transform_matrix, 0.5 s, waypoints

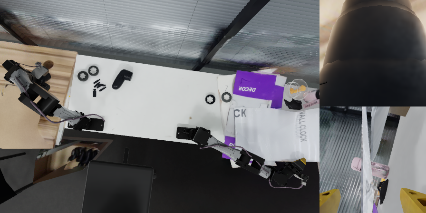R -83 -939 67, 77 -62 17, -2 -29 -96, 63. L 194 593 34, -1 -1 -100, -46 -89 1, 92. Camera 6 -6 1390, 10 -7 -99, 10 -99 8
right matrix: -0.642 -0.016 0.766 -0.083 -0.731 -0.289 -0.618 -0.939 0.231 -0.957 0.174 0.067; gripper: 0.063
left matrix: 0.890 -0.456 -0.012 0.194 -0.456 -0.890 -0.010 0.593 -0.006 0.015 -1.000 0.034; gripper: 0.092

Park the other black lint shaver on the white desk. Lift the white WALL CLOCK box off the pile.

right matrix: -0.641 -0.019 0.767 -0.083 -0.729 -0.298 -0.617 -0.939 0.240 -0.955 0.177 0.073; gripper: 0.058
left matrix: 0.890 -0.456 -0.017 0.193 -0.456 -0.890 -0.011 0.593 -0.010 0.017 -1.000 0.032; gripper: 0.088
